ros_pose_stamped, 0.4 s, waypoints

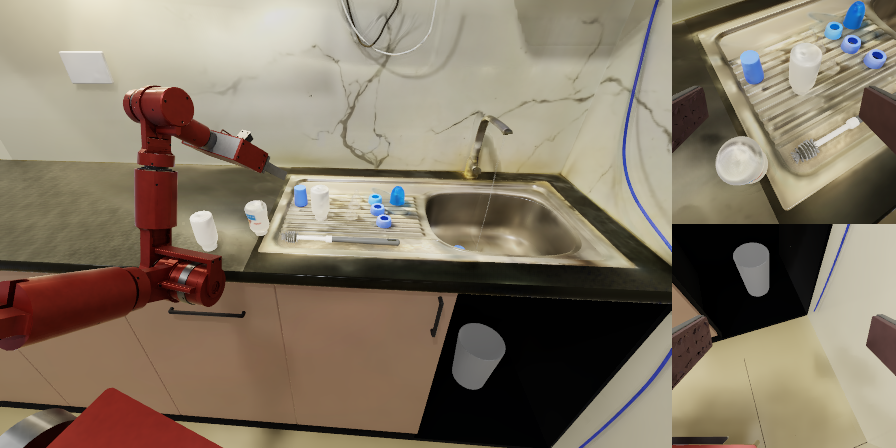R 415 -361 -113, 74 -2 -67, -1 -100 2, 94. L 683 452 212, 75 -15 -64, -20 -98 -1, 94. Base. Head 23 34. Camera 101 21 529, 76 33 -56, 39 -92 -1
right_pose: {position: {x: 0.4151, y: -0.3610, z: -0.1131}, orientation: {x: 0.915, y: 0.001, z: 0.404, w: 0.012}}
right_gripper: {position: 0.0940}
left_pose: {position: {x: 0.6827, y: 0.4521, z: 0.2120}, orientation: {x: 0.901, y: -0.092, z: 0.422, w: 0.040}}
left_gripper: {position: 0.0940}
base: {forward: 0.0000, left: 0.0000, turn_left: 0.000}
head: {pan: 0.397, tilt: 0.597}

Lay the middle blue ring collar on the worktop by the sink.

right_pose: {position: {x: 0.4151, y: -0.3608, z: -0.1131}, orientation: {x: 0.915, y: 0.001, z: 0.404, w: 0.012}}
left_pose: {position: {x: 0.6828, y: 0.4519, z: 0.2122}, orientation: {x: 0.900, y: -0.092, z: 0.423, w: 0.040}}
base: {forward: 0.0127, left: -0.0009, turn_left: -0.040}
